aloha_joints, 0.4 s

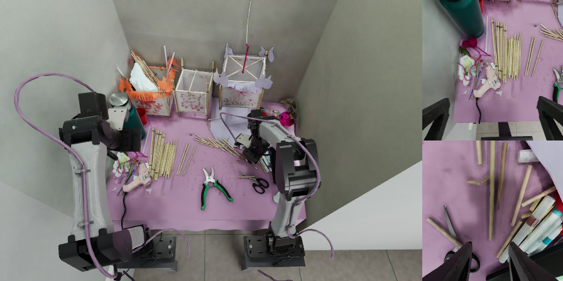R joints 8 110 75 -55 0 -40, 341 -184 60, 0 -1 -100, 74 -67 0, 37. L joints 12 74 90 -79 5 12, 272 274 307, 45 0 -89, -2 -100 -1, 90. Camera -117 10 932, 53 -2 -85, -1 -100 1
[0.209, 1.295, 1.566, -1.380, 0.091, 0.208, 1.00, 0.134, 1.917, 1.305, -0.960, 0.003, -0.705, 0.41]

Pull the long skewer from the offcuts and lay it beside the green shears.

[0.209, 1.295, 1.566, -1.380, 0.091, 0.208, 1.00, 0.135, 1.941, 1.267, -0.897, 0.001, -0.678, 0.20]
